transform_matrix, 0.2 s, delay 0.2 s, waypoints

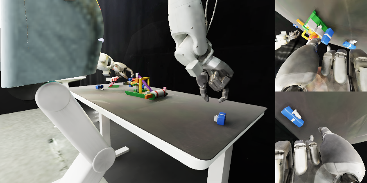R 438 -459 62, 0 -1 -100, -50 86 -1, 33, tips -38 -75 203, -34 -112 202, -18 -75 101, 2 -78 93, 20 -85 82. L 471 142 103, 14 -64 -75, 98 20 1, 36, tips -49 78 197, -48 123 198, -21 77 100, 0 79 94, 18 86 83. Camera -139 -683 200, 63 75 -19, 77 -64 0
right matrix: -0.865 -0.502 0.004 0.438 -0.502 0.865 -0.009 -0.459 0.001 -0.010 -1.000 0.062; gripper: 0.033; thumb: -0.038 -0.075 0.203; index: -0.034 -0.112 0.202; middle: -0.018 -0.075 0.101; ring: 0.002 -0.078 0.093; little: 0.020 -0.085 0.082
left matrix: -0.140 0.980 0.141 0.471 0.741 0.198 -0.642 0.142 -0.657 0.014 -0.754 0.103; gripper: 0.036; thumb: -0.049 0.078 0.197; index: -0.048 0.123 0.198; middle: -0.021 0.077 0.100; ring: 0.000 0.079 0.094; little: 0.018 0.086 0.083

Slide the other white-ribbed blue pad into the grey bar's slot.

right matrix: -0.958 -0.286 -0.003 0.410 -0.286 0.958 -0.006 -0.500 0.005 -0.005 -1.000 0.055; gripper: 0.035; index: -0.033 -0.112 0.201; ring: 0.002 -0.078 0.094
left matrix: -0.127 0.982 0.139 0.472 0.740 0.187 -0.646 0.142 -0.660 0.021 -0.751 0.103; gripper: 0.039; thumb: -0.048 0.078 0.197; index: -0.047 0.123 0.198
